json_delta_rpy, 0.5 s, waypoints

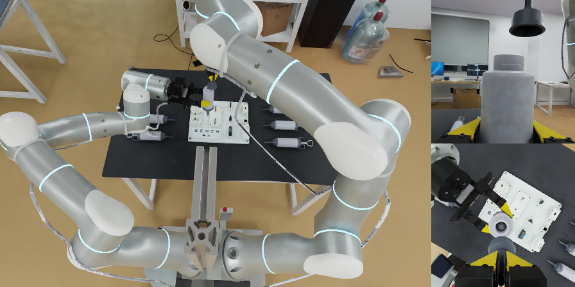R 547 39 388, 0 0 -100, 50 -87 0, 6. L 567 55 242, -17 -99 -1, -99 17 0, 43. Camera -95 20 1034, 49 0 -87, 4 -100 3

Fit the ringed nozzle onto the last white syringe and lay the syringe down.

{"right": {"position": {"x": 1.1, "y": 1.4, "z": -4.0}, "rotation": {"roll": -0.1, "pitch": 0.1, "yaw": 0.0}, "grip": 0.00}, "left": {"position": {"x": 1.6, "y": 0.0, "z": 2.4}, "rotation": {"roll": -0.2, "pitch": -0.3, "yaw": 0.1}, "grip": 0.33}}
